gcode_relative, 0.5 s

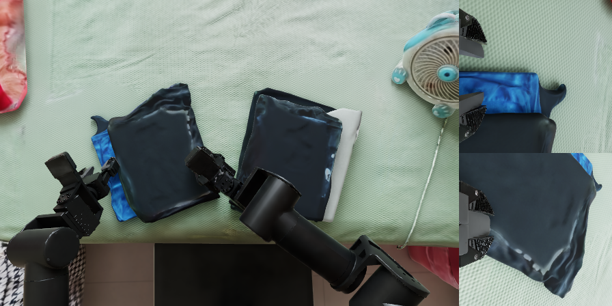R 382 94 36, 45 49 -74, 74 -68 0, 0. L 366 382 20, 51 19 -84, 35 -94 0, 46. Camera 299 -13 871, 11 1 -99, -3 -100 -1

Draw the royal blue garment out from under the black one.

T1 G91 G1 X0.8 Y1.3 Z1.1 A0.2 B-0.2 C-0.1 S0.0
T2 G91 G1 X0.2 Y-0.1 Z0.2 A0.0 B0.0 C0.0 S45.0
